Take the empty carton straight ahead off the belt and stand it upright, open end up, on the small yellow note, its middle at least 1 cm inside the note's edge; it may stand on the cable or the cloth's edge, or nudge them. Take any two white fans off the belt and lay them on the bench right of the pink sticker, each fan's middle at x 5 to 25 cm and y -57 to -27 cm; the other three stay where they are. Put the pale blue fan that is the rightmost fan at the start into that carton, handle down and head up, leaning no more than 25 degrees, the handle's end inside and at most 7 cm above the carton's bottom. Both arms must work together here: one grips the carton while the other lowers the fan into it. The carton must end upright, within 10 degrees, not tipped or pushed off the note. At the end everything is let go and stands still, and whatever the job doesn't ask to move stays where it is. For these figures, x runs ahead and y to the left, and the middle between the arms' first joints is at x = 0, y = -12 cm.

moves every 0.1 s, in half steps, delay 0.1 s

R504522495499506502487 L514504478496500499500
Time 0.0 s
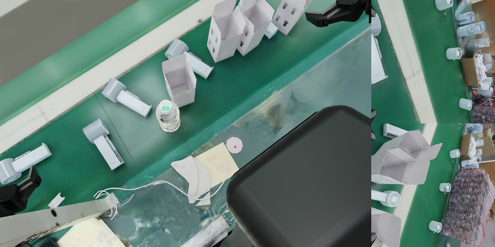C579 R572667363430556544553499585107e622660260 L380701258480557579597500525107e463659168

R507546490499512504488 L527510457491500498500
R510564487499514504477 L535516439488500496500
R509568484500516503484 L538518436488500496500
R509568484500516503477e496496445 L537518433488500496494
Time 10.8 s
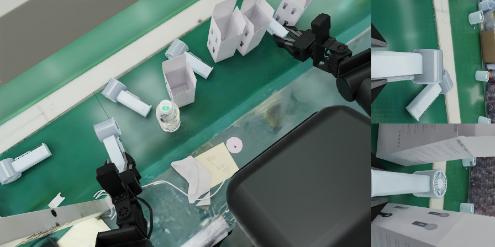C579 R572724368438546563571500570031e627657261 L448712264469563572592500539043e482652145

R554504450498492499490 L570506462488530496490
R553500449 L569504464488530496490
R551500448500494500490 L569506464487528498490
R548500446498492499490 L571506465488528499490
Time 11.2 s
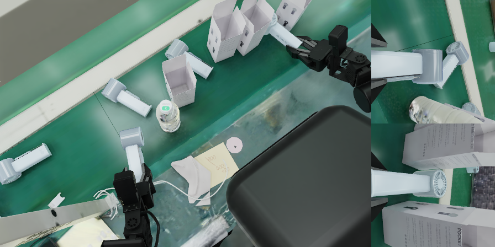C579 R582724358434547559567500574031e633652255 L461713257485570570598500520043e476645139

R540502445498486499490 L574506470490530497490
R530500443500480500490e514486481 L575508473490530497490
R506500455500472500490e507494500 L574506485493530500490e479492502
R485500466498466499490 L578504493494530498490
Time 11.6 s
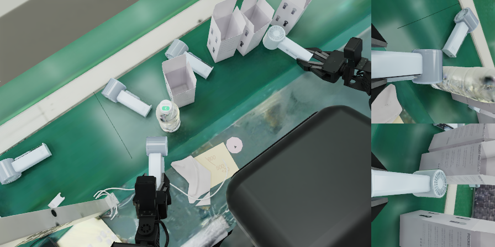C579 R588724347427547550557500582031e637649252 L475714251500574567600501500043e470641137

R469496477501462498490 L578502506497528498490
R463496480503462500490 L572502516500528500490
R460500480500462500490 L569502524502528501490
R459500482500462500490 L567502530503526500490
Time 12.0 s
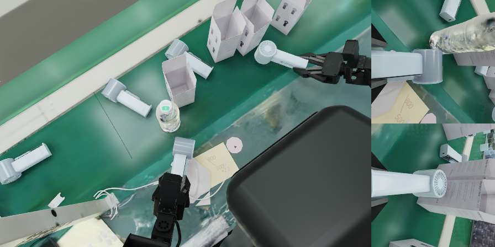C579 R583724341417547529533500594031e638648258 L490715252513576564598500480043e467643141

R460500487500462500490 L565502536504524498490
R460502490500464500490 L563502542507524498490
R464502495502468501490 L560500547507522498490
R465502494502470501490 L559500551507520498490
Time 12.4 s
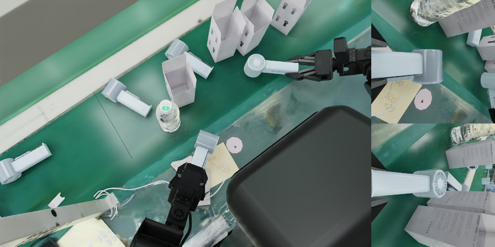C579 R575724337412547506507501600031e635650268 L503716258525574562593500463043e465649148

R472506497500476500490 L558500553508520496490
R476508499500482500490 L556500552508520496490
R480512500502486501490 L556500552508520496490
R483512500502488501490 L558498553508520496490
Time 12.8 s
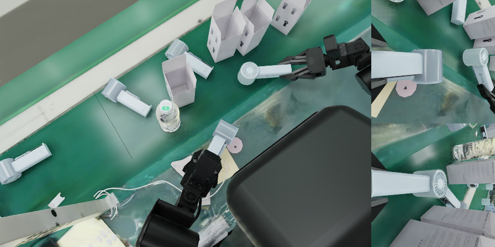C579 R571726336412547492491500600031e630652275 L515717267535571561587499450043e465656159

R487514500500492500490 L558500553508520496490
R492512501 L558498553508520496490
R496512499 L558498553508520496490
R496512499 L558498553508520496490
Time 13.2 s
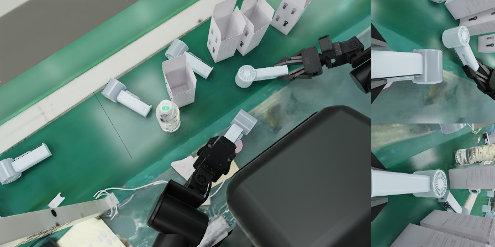C579 R569728336413548488486500599031e626654279 L526717277546567559579499439043e467662170

R496510499 L558500553506520495490
R496508499 L556500552506520495490
R497506498 L558498553508520496490
R497502498 L556500552506520495490e524514562
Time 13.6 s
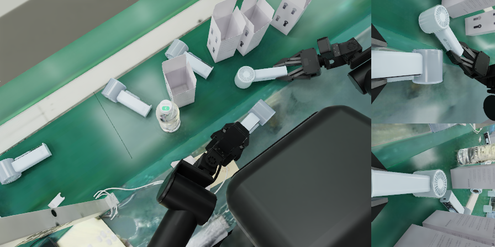C579 R569730336413548488487500599031e625655280 L537718286556563554570499428043e469665182

L556506549506520495490
L548512543506516495490
L534510528502512497490
L520520517501506498490
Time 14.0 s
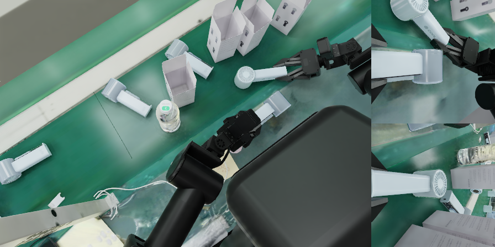C579 R569730336413547488487500599031e624655280 L547720294564559549561500421043e474667193

L513524512
L511528506500504500490
L508522506
L508516506
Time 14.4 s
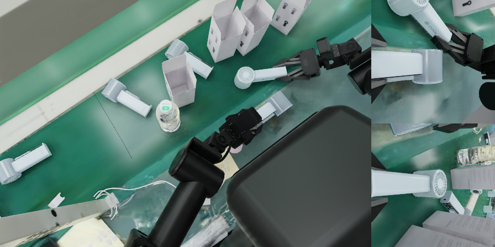C579 R569730336413547488486500599031e624655280 L549725296566558548559500419043e475668197

L506508502e492496514
L506506502e489496514
L500508503
L500512500
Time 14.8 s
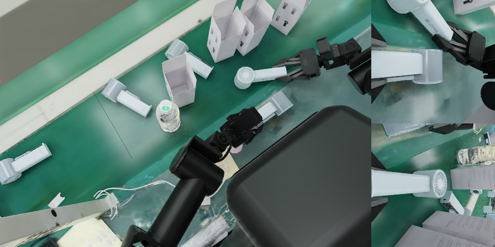C579 R569730336413547488486500599031e624655280 L550727297566558548558500419043e475667199

L503510500
L503508502
L503506502
L503504502
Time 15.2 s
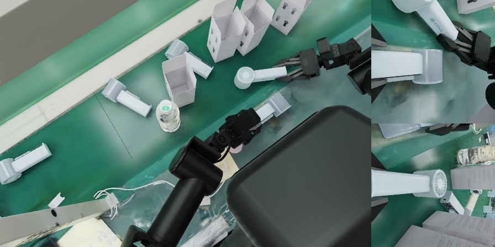C579 R569730336413547488486500599031e624655280 L550729297566558547558500419043e475667199

L504500501
L504498501
L504496501
L504498501
L504498501
hold
L503498502
L503498502
L504498501
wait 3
R500500500500498500537 L503498502501502498526
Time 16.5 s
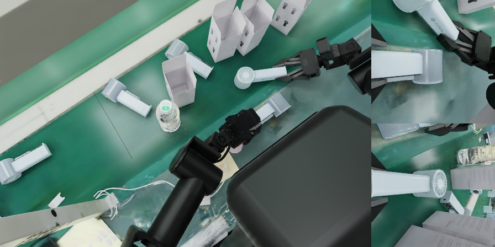C579 R569730336413547488486500599031e624655280 L550730297566558547558500419043e475667199

R500500500500498500537 L502498501501502498526
R502502501500500500532 L500500500500500500522
R503502500500500500513 L498504499499500502507
L500504497
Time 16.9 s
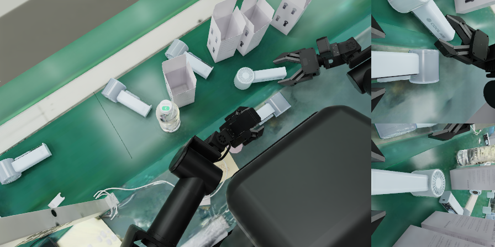C579 R568730336413547487485500599066e624655281 L550729297567557548558500418067e475667200

L500504497
R503502500 L498504499
R501504498 L498504499
R517478500 L487480490
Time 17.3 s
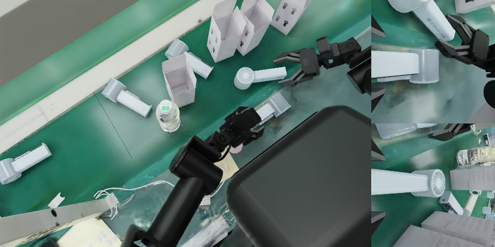C579 R568730336413547487485500599067e624655280 L550729297567557548558500418067e474667199

R532452504 L478456483
R532436501501498496500 L466444475
R516432495500496493500 L461444469
R481452489502494491505 L457458461
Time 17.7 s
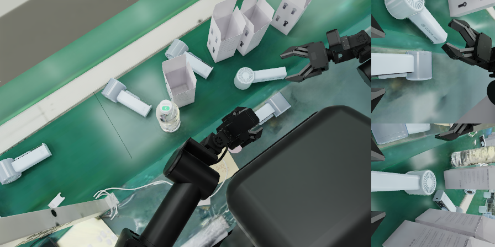C579 R571720337413548487485500599067e632650278 L546719294567557548558501418067e470666195

R453476483502494491505 L456470455498498499500
R437486481502492491507 L455484449497496500506
R437488481502492491500 L453494445499496502506
R435488484502492491505 L453498445497498500507
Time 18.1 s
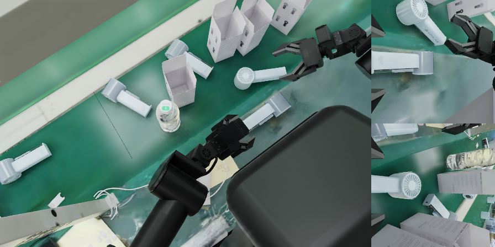C579 R562714335417553484481500598074e637646276 L538712286566557549559501419070e462663185

R433490483502492491500 L452498444497498500505
R431486486503492492505e488510506 L452496447499498502506
R431486486503492492500e484512508 L453496445
R430484488503494492506 L453496445497496500506
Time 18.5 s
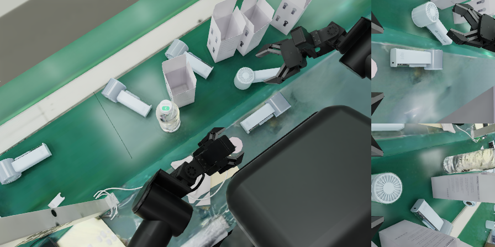C579 R549712332422559480476500597079e636646278 L529711276566557549560501420078e455657175

R430484488503494492500 L453496445
R430484488503492492505 L454498444497496500506
R430486488503492492500 L453498445
R427484488505492494505 L452498444499498502505
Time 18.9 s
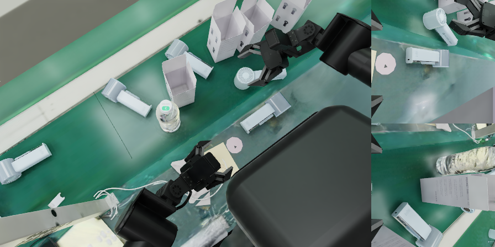C579 R535710329427564477471501596085e632649282 L520709266565557551562500421084e449649165

R427484488505492494500 L452498444e477448451
R428484489505494494506 L453498443497498500506e479446455
R430484488505494494500 L456498442
R456488492504496495500 L470502463
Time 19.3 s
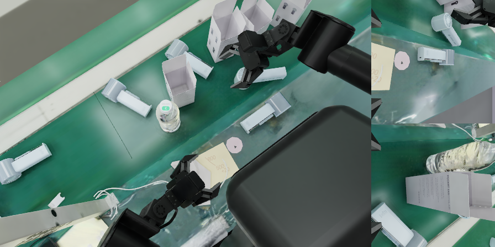C579 R522708326432569476467500594090e625652287 L511707256564556552563500422090e444639156

R462490494502496497500 L474502468498498503500
R462494494502496494500 L475498469
R459490492502494497500 L472500467497498500500
R471492496 L481502476
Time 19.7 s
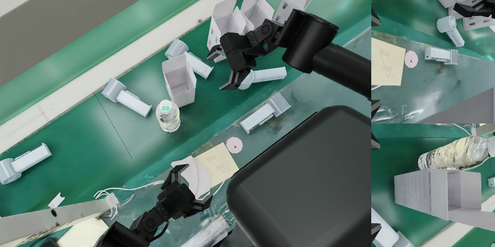C579 R513706325435572475464500593092e619654290 L506706250563557553564501423092e440632153

R477496498501498498506 L483504480499498502506
R480498497501498496506 L484502481499498502506
R482496497 L486502482
R486498499 L488502486
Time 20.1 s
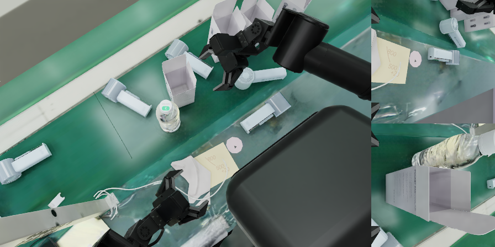C579 R509705324437573474462500593097e615655292 L503705247563557553564501424097e438627151

R488500499 L490502487
R490500497501500498500 L490504490
R491500498 L490504490
R490498497501498498500 L490502490
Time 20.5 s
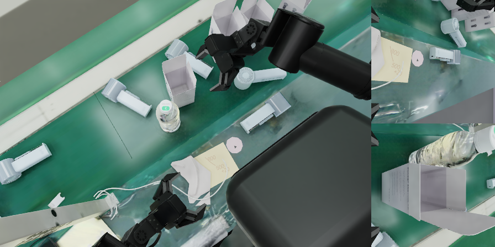C579 R506705323437574474462500593098e613655293 L502705245563557553564501423098e437625151

R491498498 L491502488
R494500501 L493504492
L496504495
L497504498
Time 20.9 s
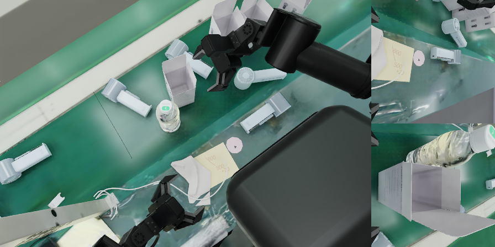C579 R505704323438574474461499592098e611655294 L501705244563557553564501423098e437623151

L497504498
L497504498
L497502498
L497502498
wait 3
R488506496
R476512492
R468512489
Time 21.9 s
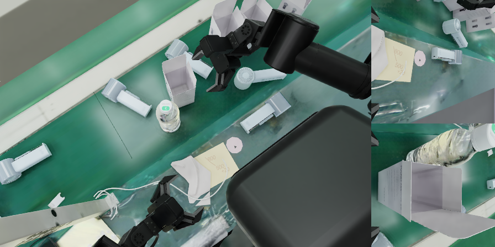C579 R503706323438574474461500592098e610656294 L500705244562557553565500424098e436623151

R467512491
R470512493
R475510494
R485504496500502500460
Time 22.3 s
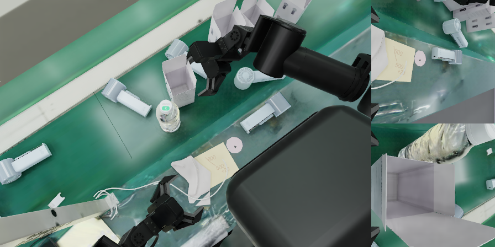C579 R497708320438574474461500592098e605658294 L500705244562557553565500424098e436623151

R493500500500502500460
R499500502500500500460
R499500502500500500460
R499500502500500500460
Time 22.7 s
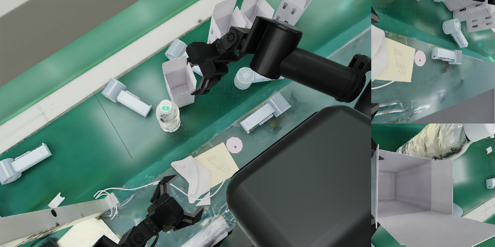C579 R496709320438574474462500592071e604658293 L500705244562557553565500424098e436623151

R499498502500500500460
R503484502
R505468504
R508444506
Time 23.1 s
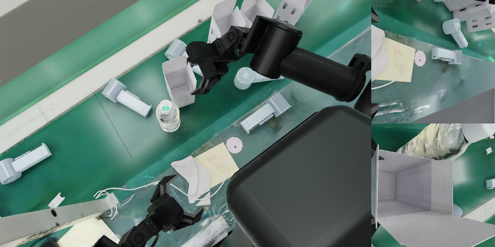C579 R497707320439574474461501592071e604658294 L500705244562557553565500424098e436623151

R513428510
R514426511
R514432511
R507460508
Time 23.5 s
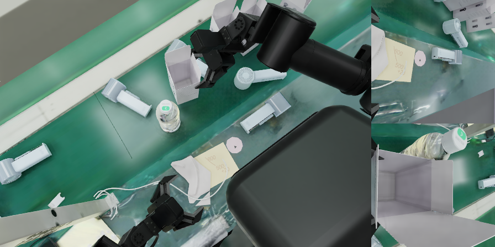C579 R499695321439574474461501592070e606656296 L500705244562557553565500424098e436623151

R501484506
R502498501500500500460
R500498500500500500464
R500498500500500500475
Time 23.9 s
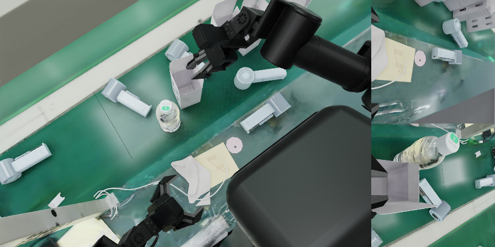C579 R500691322438574474462500592017e607655297 L500705244562557553565500424098e436623151

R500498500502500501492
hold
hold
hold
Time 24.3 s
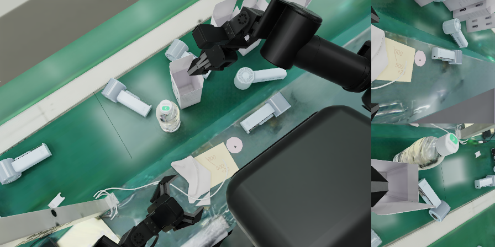C579 R500691322438574474461500592000e608655297 L500705244562557553565500424098e436623151

hold
R525504506499500502524
R550506510496500505524
R550528510496502505540
R532540504496502505540
R522542501495502504534
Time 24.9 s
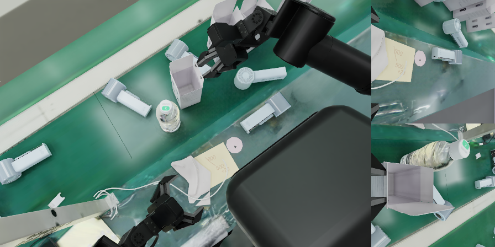C579 R507694323435572473461499592038e614654294 L500705244562557553565500424098e436623151

R513526502498502503518
R507522500499502502540
R503520500499502502535
R501520498497502500524
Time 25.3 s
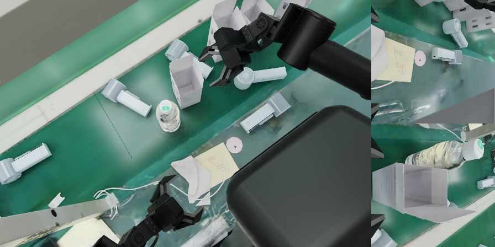C579 R509699323434570473462499592082e616654291 L500705244562557553565500424098e436623151

R501516498499500502507
R500514500
R501514498
R500512497497502500500
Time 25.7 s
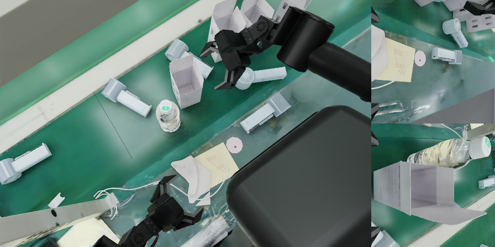C579 R509702324433569473462499593098e616655290 L500705244562557553565500424098e436623151

R500514497
R501512498
R500508500
R498504499
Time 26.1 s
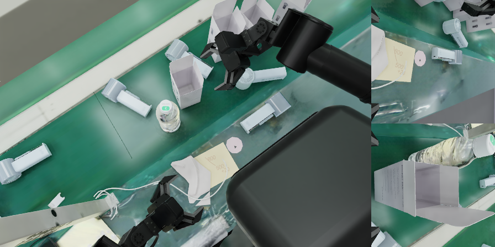C579 R509704324433569473463500593098e616655290 L500705244562557553565500424098e436623151

hold
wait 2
R485506494499498502500
R473510490
R480508493
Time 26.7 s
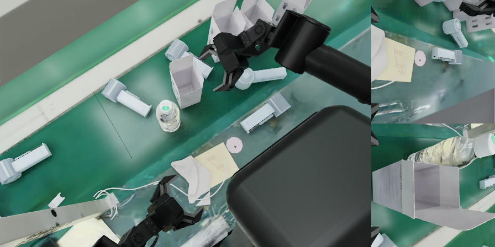C579 R508705323433568472462500593098e615656290 L500705244562557553565500424098e436623151

R482506494
R481508496500498500500
R480506493
R485504496
